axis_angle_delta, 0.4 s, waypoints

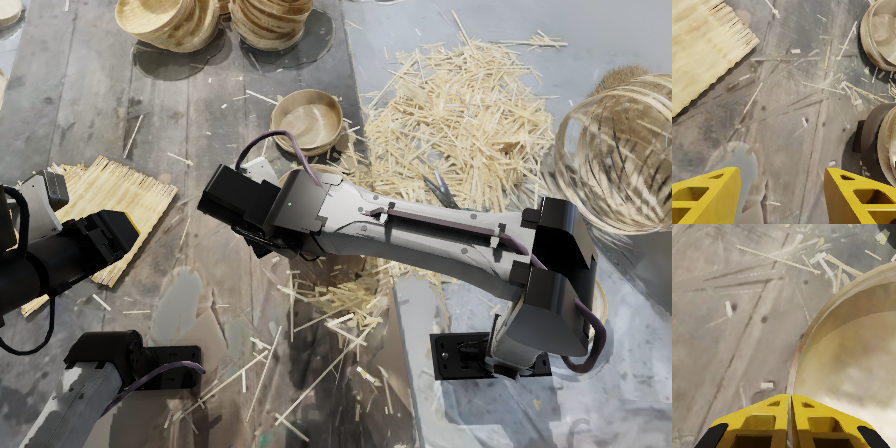R 218 74 132, 41 20 -89, 47 -88 1, 0. L 169 281 215, 61 -17 -77, 27 -87 41, 41. Camera -17 -3 698, 37 -5 -93, -4 -100 3

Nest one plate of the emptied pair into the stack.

right position: 2.3 -4.1 4.9; rotation: 0.96 0.27 0.06 8.8; gripper: 3.9
left position: 0.0 0.0 0.0; rotation: 0.01 0.92 -0.39 0.1; gripper: 4.2
